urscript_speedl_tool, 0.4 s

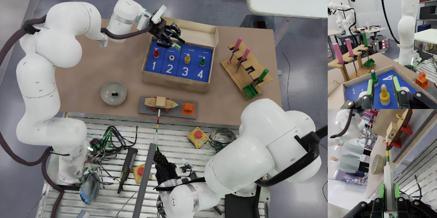R -23 1072 247, -32 26 91, 50 86 -6, 19. L 91 958 704, 82 12 -56, -57 0 -82, 34. Camera 1162, 1 93 37, 100 -1 0

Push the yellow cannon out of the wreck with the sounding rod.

speedl(in_tool([-0.011, 0.026, 0.007, 0.00, 0.00, 0.00]), a=5) # right
rq_move(254) # right
speedl(in_tool([0.000, 0.000, 0.000, 0.00, 0.00, 0.00]), a=5) # left
rq_move(151) # left
